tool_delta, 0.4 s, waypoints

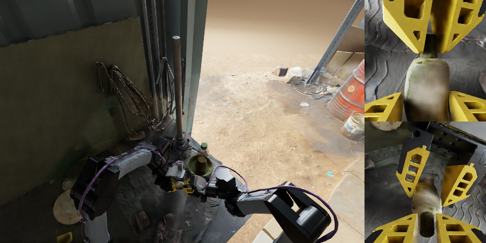R 32 772 346, -91 30 27, 19 -25 95, 13. L -17 789 363, 58 77 -26, -27 -11 -96, 38. Camera 867, 1 73 69, 100 -2 0

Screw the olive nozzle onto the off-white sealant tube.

R501501511501500597487 L504502501499503501462
